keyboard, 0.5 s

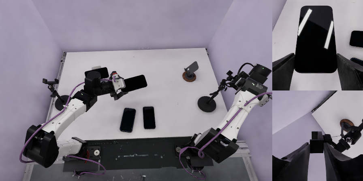R 488 669 469, 45 71 54, -58 69 -43, 24. L -69 743 479, 87 28 41, 30 36 -88, 71. Camera 963, -1 85 52, 100 1 0

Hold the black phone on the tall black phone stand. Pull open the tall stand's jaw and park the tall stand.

R> s1 x24 L> x41
